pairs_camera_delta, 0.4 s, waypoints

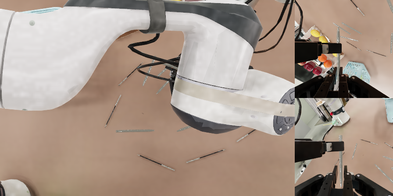R 113 -76 708, -48 78 41, -26 -57 78, 17. L 61 -79 678, -38 -28 88, -35 92 15, 10. Camera 851, -12 -40 -91

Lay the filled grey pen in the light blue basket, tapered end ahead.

R: position x=-3 y=+2 z=+26 rotation rx=+3.2 ry=+3.0 rz=-1.2 grip=+11 | L: position x=-72 y=-18 z=-7 rotation rx=-2.8 ry=+7.0 rz=-11.5 grip=-10
